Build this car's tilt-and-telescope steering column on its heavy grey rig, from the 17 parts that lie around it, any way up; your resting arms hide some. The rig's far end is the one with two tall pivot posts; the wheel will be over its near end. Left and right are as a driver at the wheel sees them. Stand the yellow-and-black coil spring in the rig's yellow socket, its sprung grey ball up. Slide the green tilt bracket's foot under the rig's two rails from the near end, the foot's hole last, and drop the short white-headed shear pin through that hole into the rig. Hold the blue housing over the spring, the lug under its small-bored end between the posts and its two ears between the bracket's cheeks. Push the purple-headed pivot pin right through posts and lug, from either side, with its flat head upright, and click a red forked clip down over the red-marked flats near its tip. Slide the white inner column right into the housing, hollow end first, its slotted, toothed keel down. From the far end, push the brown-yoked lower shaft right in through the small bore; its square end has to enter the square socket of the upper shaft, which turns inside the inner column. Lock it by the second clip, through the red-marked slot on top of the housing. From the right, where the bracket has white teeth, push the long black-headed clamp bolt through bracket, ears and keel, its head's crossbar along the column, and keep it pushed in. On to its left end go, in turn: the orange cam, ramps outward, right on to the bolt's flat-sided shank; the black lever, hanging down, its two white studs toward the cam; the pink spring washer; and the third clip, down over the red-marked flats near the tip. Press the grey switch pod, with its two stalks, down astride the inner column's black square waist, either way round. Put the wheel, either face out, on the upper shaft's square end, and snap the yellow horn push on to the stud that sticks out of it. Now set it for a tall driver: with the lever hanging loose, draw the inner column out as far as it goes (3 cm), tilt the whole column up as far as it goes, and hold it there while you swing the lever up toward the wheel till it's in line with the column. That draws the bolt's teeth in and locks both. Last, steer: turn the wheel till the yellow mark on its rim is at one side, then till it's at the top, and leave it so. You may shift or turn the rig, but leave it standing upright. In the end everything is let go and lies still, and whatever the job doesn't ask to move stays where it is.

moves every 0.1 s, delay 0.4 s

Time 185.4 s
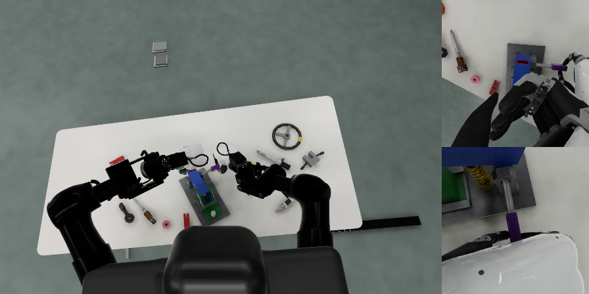C565 R491788355456588484471503596013e561707304 L469749340492599491583512554055e400684289

L492494504
L498500500
hold
hold
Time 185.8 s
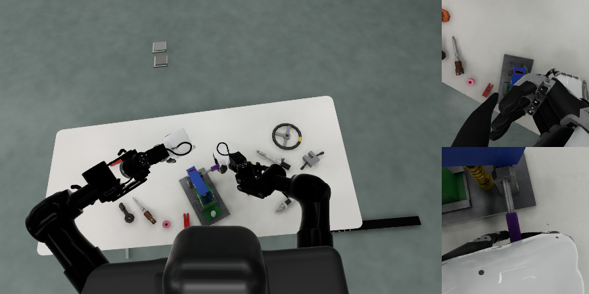C565 R491788355456588484471503596013e561707304 L461734347503600504576496565055e392681282

L498500500
hold
hold
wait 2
R499500501498497499491
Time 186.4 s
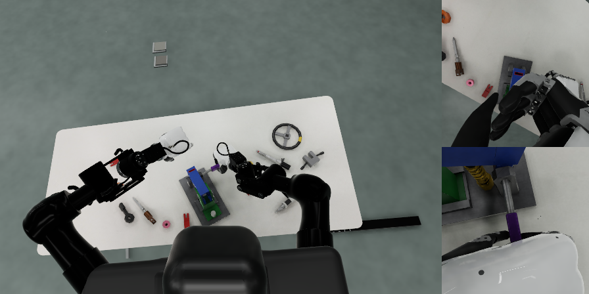C565 R491788355456588484471503596013e561707304 L460734347503600503576496565055e391681281

R498500502496494498491
R498500501498496499491
R497500500
R497500499
R497500498
R496500497
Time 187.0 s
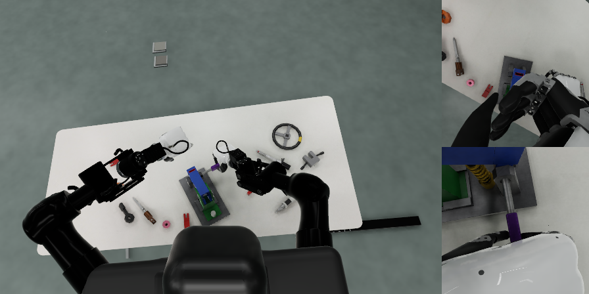C565 R491788355458588480467506594013e560706304 L460734347503600503576496565055e391681281

R496500497
R494500497
R493500496
R493500496
R493500496
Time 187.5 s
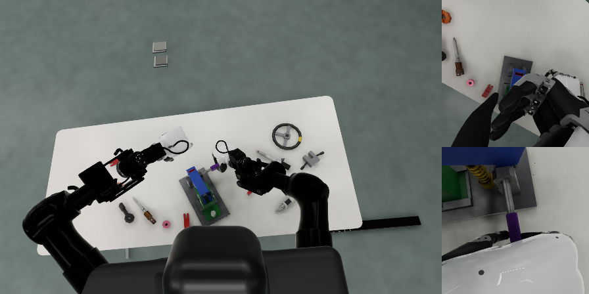C565 R490788355458588480467506594013e559706304 L460734347503600503576496565055e391681281

R494500496
R494500496
R494500495
R494500495
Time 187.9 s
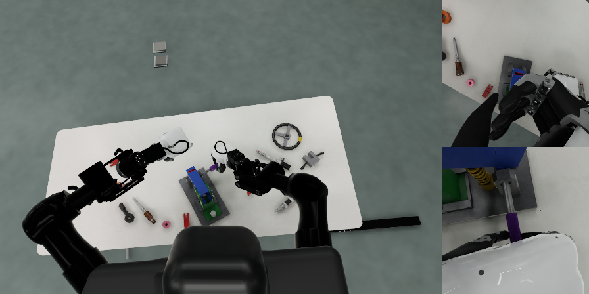C565 R489789355458589480467506594013e559706305 L460734347503600503576496565055e391681281

R494500495
R493500495
R493500495
R493500495
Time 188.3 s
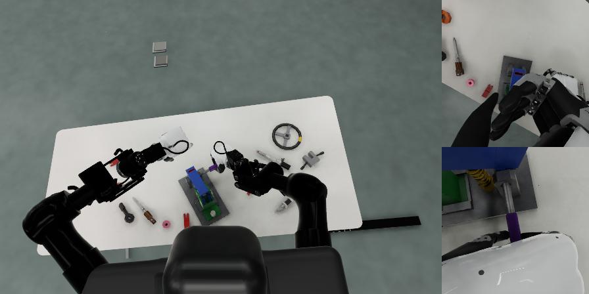C565 R489788355458589480468506594013e558706305 L460734347503600503576496565055e391681281

R493500495
R493500495
R493500495
R493500494
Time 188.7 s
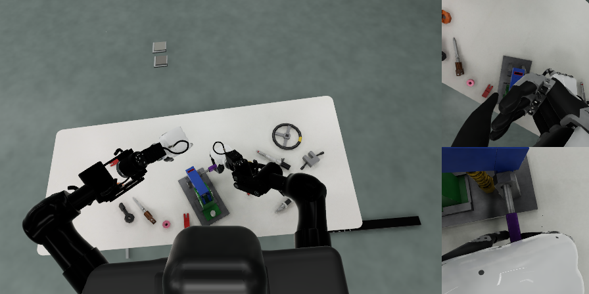C565 R488788354458589480468505594013e558707305 L460734347503600503576496565055e391681281

R492500493
R490500492
R488500491
R500500500500500500491
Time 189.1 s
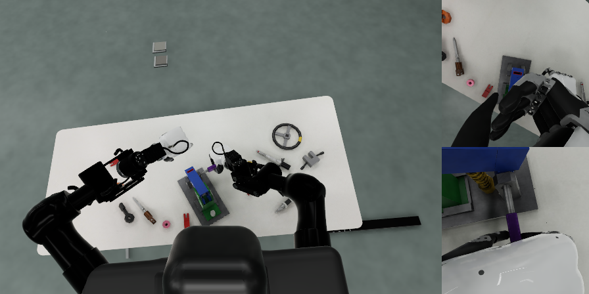C565 R487788354458589481468505594013e557707305 L460734347503600503576496565055e391681281

R500500500
hold
hold
hold
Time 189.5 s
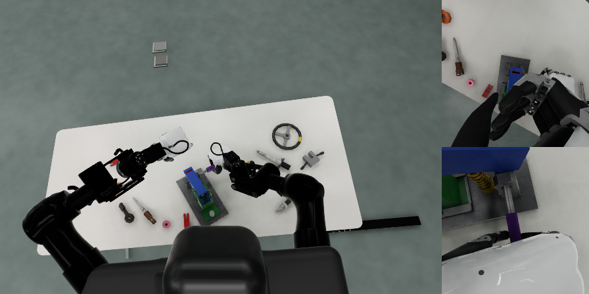C565 R486788354458589481468505595013e557707305 L460734347503600503576496565055e391681281

R499500500500499499491
R499500501500498499491
R499499501501497499491
R499499501501497499491
R499499501501497499491
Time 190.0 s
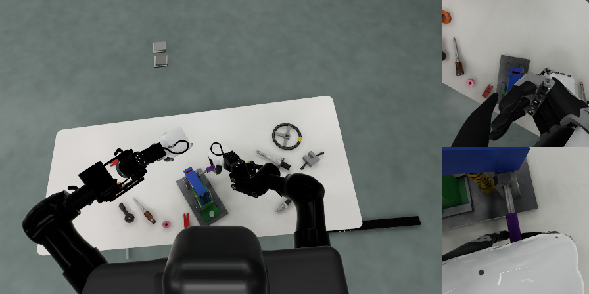C565 R486788354458589481468505595013e556707305 L460734347503600503576496565055e391681281

R499499501501496499491
hold
hold
hold
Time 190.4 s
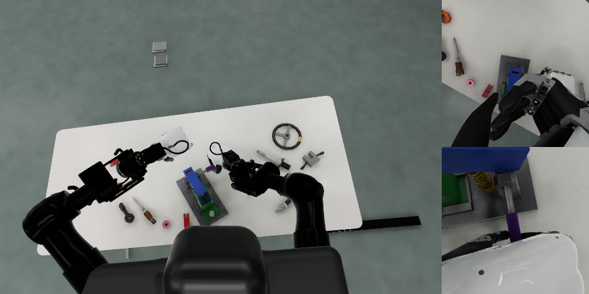C565 R486788354460589480465505593013e556706305 L460734347503600503576496565055e391681281

hold
R499500500
R498500499
R498500498
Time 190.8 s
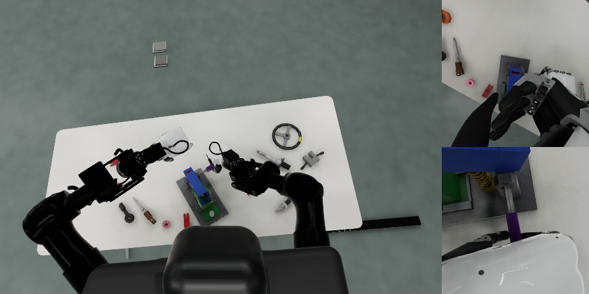C565 R486788354461590480463504593013e556706305 L460734347503600503576496565055e391681281

R498500498
R497500498
R497500498
R497500498
R497500498
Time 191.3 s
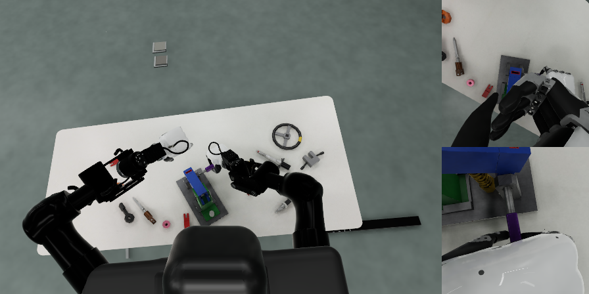C565 R485788354461590480462504593013e555706305 L460734347503600503576496565056e391681281

R500500500
hold
hold
hold
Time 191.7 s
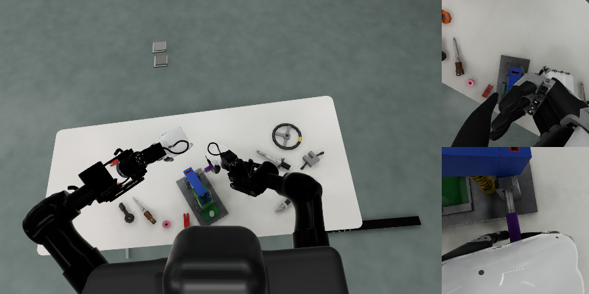C565 R484788354461590480462504593013e555706305 L460734347503600503576496565056e391681281

hold
R499500499501500499491
R499499499
R498499498500501499491
R498500498500502500491
R498501498499501501491
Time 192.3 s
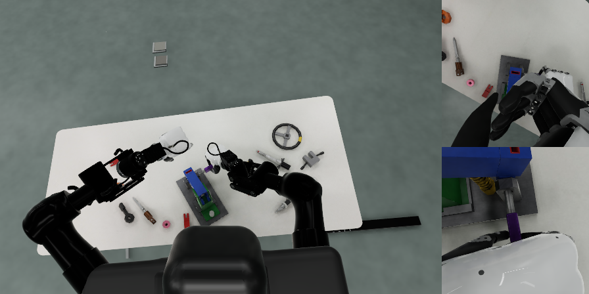C565 R484788354461590480462504593013e555706305 L460734347503600503576496565056e391681281

R497501498499500502491
R497501499499498502491
R497501499
R498500500501498499491
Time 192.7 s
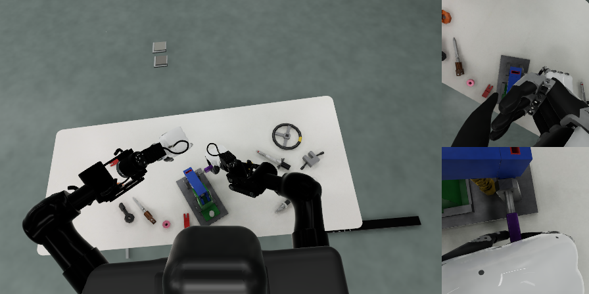C565 R484788353461590481464504593013e554706305 L460734347503600503576496565056e391681281

R497499499
R497499498501500498491
R497499497
R500500500
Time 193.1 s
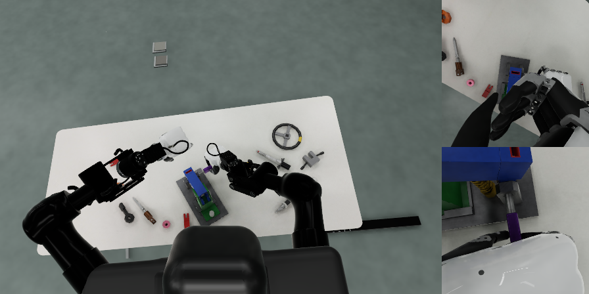C565 R483788353461590479462504592013e554706305 L460734347503600503576496565056e391681281

R500500500
hold
hold
R500501500499500501491
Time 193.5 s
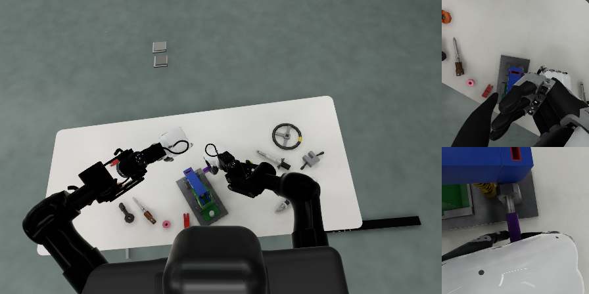C565 R483788353462591480462504592013e554706305 L460734347503600503576496565056e391681281

R500502500499500502491
R499501499
R499501499
R498501499499500501491
R498501498
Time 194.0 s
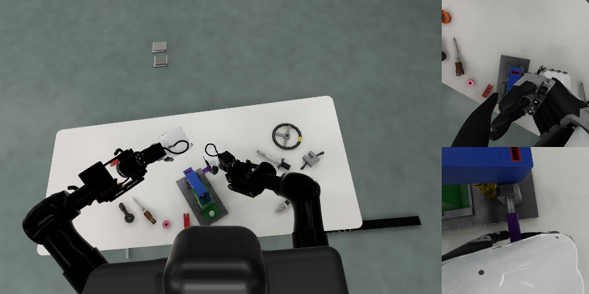C565 R483788353462590480461504592013e554706305 L460734347503600503576496565056e391681281

R500500500
hold
hold
hold
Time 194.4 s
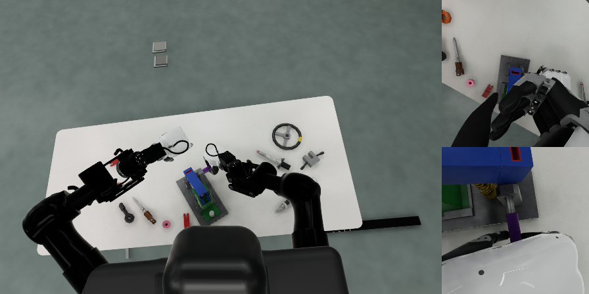C565 R482788353461590479462505592013e555707305 L460734347503600503576496565056e391681281

R499500499506500503491
R499500499512499507491
R500501499511499507491
R501501498509500506491
R501501498499500500491
R500501498489500494491
R500500500500500500491
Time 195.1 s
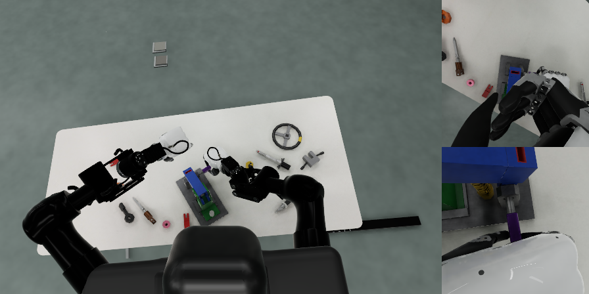C565 R482788353455589489461492592013e557708304 L460734347503600503576496565056e391681281

R500500500500500500491
R502502498496501498491
hold
hold
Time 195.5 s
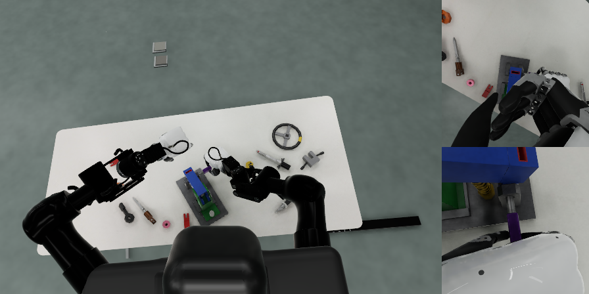C565 R482788353455588488461493592013e557708304 L460734347503600503576496565056e391681281

hold
R499500500495497497491
R499500501489495493491
R499499501493497495518
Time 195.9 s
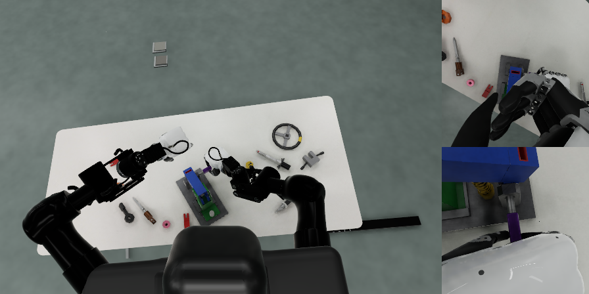C565 R482788353455588487462495592013e557708304 L460734347503600503576496565056e391681281

R499499501499500499518
R500500500500500500511
hold
hold
hold
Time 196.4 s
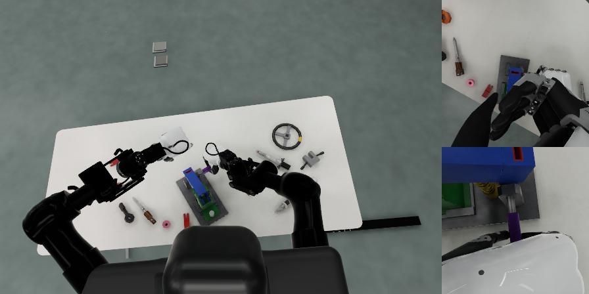C565 R482788353461589477458506591017e554706305 L460734347503600503576496565056e391681281

hold
R503500502
R505500504
R508500506
R509500506
R508500505
R508500504
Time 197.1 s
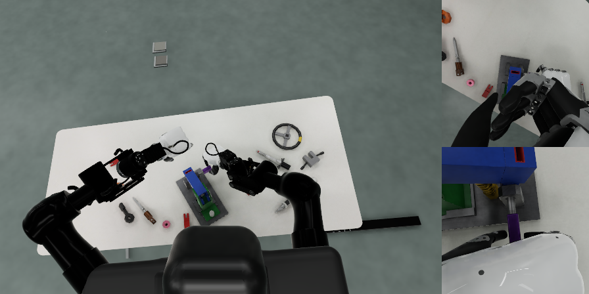C565 R482788353461589476458506590021e554706305 L460734347503600503576496565056e391681281

R506501503
R502502503500500500485
R499504504500500500485
R499503502500500500486
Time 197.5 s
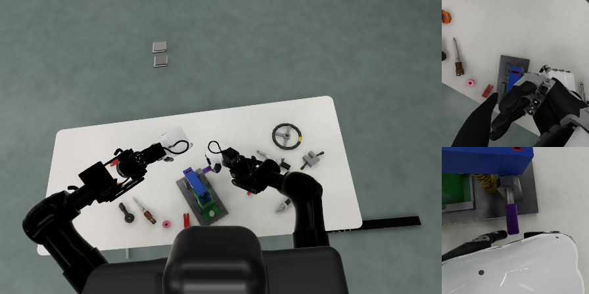C565 R485788355461589476458506591021e555706305 L460734347503600503576496565056e391681281

R500502499500500500493
hold
hold
hold
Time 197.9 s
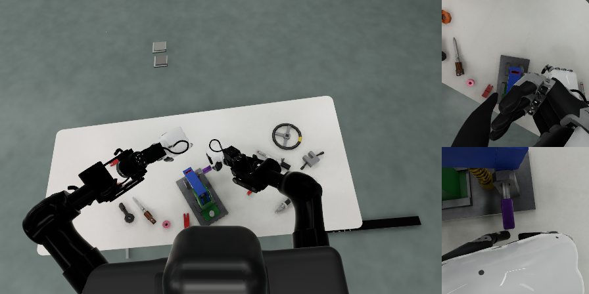C565 R485788356461589477458505591000e555706305 L460734347503600503576496565056e391681281

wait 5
R499501501
R497501501
R496501500
R496501498
R497500497
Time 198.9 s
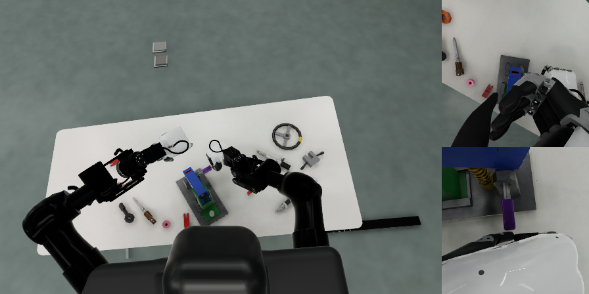C565 R486788356461589477458505591000e554706305 L460734347503600503576496565056e391681281

R496500497
R496500498
R496500498
R496499498
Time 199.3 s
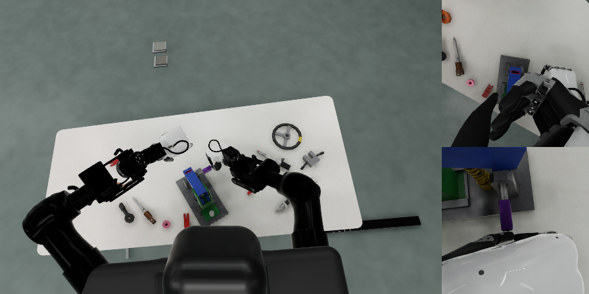C565 R485789356461589477458505591000e554707305 L460734347503600503576496565056e391681281

R495499497
R495499497
R494499497
R493499496
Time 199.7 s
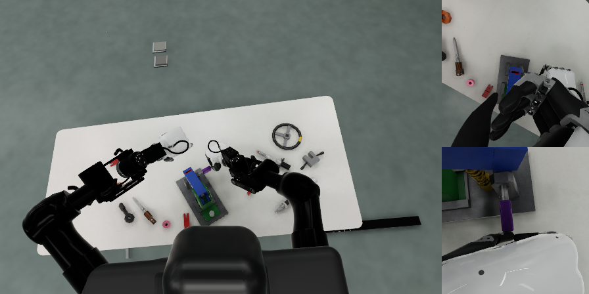C565 R484789356461589477458505591000e553707305 L460734347503600503576496565056e391681281

R493499495
R500500500500500500500
R500500500
hold
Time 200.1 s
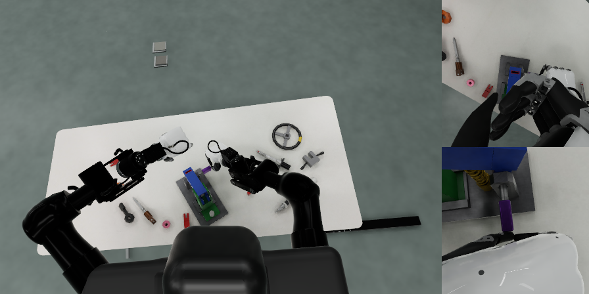C565 R484789356462590477459505591000e553707305 L460734347503600503576496565056e391681281

hold
hold
R500498500
R500497500
